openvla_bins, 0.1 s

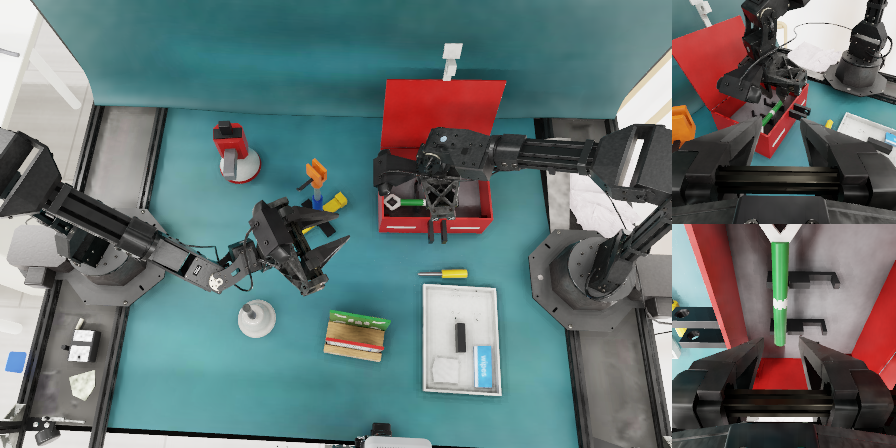R 214 -58 979, 23 34 91, 2 -94 35, 34. L 3 9 790, 87 -34 36, 45 84 -30, 33. Camera 988, 0 -34 -94

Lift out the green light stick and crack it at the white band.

127 132 137 128 127 128 135 128 128 128 128 128 128 128
